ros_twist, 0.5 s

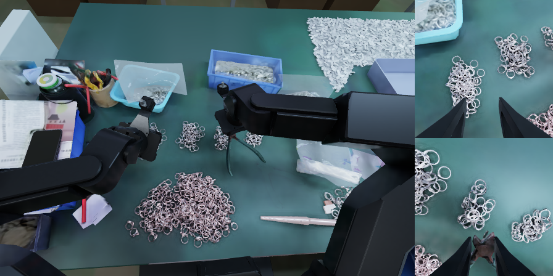R 548 -81 82, 11 2 -99, 29 -96 2, 26. L 523 147 108, 54 -23 -81, -43 -90 -3, 37. Base. Camera 264 45 583, 46 -9 -88, -10 -99 6

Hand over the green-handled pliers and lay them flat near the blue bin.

right_twist: {linear: {x: 0.073, y: 0.051, z: 0.001}, angular: {x: 0.00, y: -0.03, z: -0.41}}
right_gripper: {position: 0.000}
left_twist: {linear: {x: -0.012, y: -0.139, z: -0.008}, angular: {x: 0.01, y: -0.09, z: -0.07}}
left_gripper: {position: 0.038}
cmd_vel: {linear: {x: 0.000, y: 0.000}, angular: {z: 0.000}}
